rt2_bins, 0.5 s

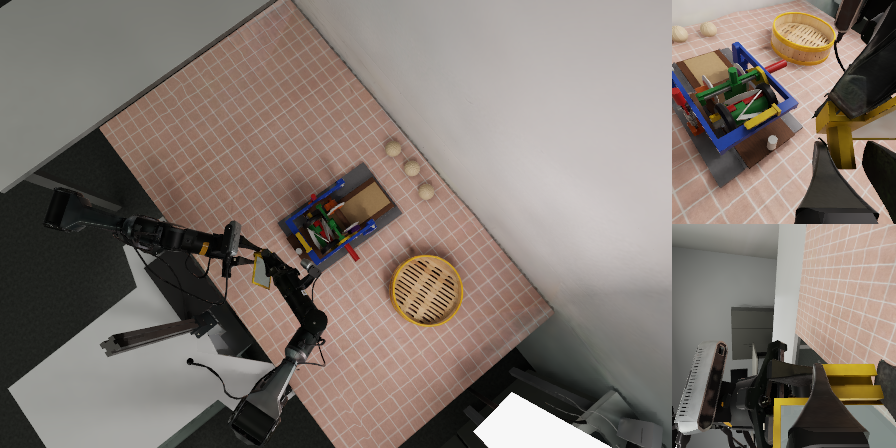R 257 -5 247, 5 96 -28, 9 -28 -96, 40. L 226 23 241, 54 -63 -55, -68 -71 15, 29. Camera 341 -178 1400, 9 11 -99, 78 -63 0

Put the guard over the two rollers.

0 128 128 128 128 128 128 255 128 128 127 128 128 128 180
